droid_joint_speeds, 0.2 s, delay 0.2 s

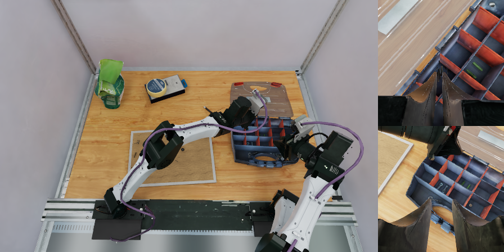R joints -36 38 43 -51 -57 -41, 208 -291 225, 79 47 -40, 51 -86 1, 30. L joints -56 140 112 1 0 0, 380 -243 102, 51 -73 -45, -82 -57 0, 6. Camera -155 14 969, 49 2 -87, 1 -100 -2

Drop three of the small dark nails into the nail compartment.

[0.00, 0.00, 0.00, 0.00, 0.00, 0.00, 0.66, -0.01, -0.01, -0.01, 0.00, -0.04, -0.02, 0.99]
